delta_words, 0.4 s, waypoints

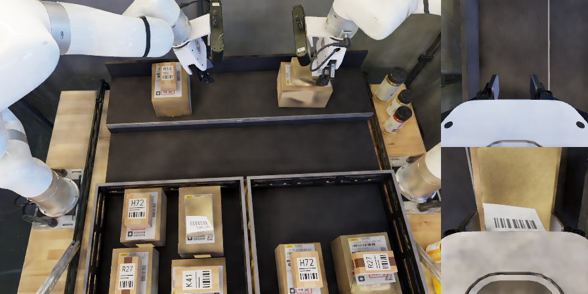R 275 784 616, -5 100 -1, 3 1 100, 83. L -48 781 611, 39 92 1, 3 0 -100, 49. Camera 988, -1 90 43, 100 2 0

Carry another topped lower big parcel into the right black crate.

R right 51 up 1 near 1 cw 1 tipleft 3 close 40 L right 120 away 7 tipaway 1 cw 3 tipright 3 close 3
